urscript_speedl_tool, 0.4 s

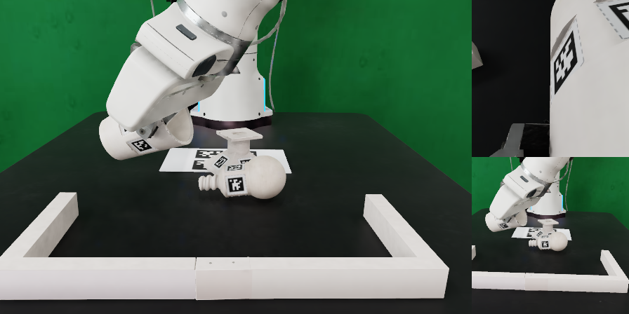R -98 125 524, -52 82 25, 38 -5 93, 10. Camera 231, 1 30 95, 100 -2 0

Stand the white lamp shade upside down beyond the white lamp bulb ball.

speedl(in_tool([-0.047, -0.027, -0.105, -0.04, -0.71, -0.09]), a=5)
rq_move(255)
